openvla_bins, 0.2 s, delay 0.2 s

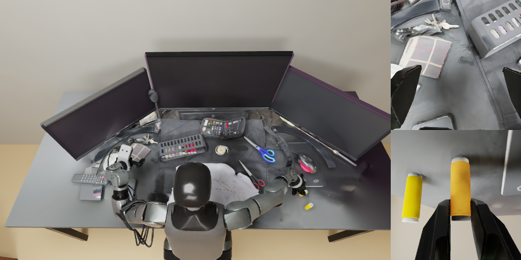R 523 298 1094, 65 61 46, 37 -78 51, 16. L -280 128 1070, 30 -25 92, 94 26 -23, 82. Camera 1130, -1 -55 -83

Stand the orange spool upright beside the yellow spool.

128 128 128 128 127 128 0 128 128 128 128 128 128 255
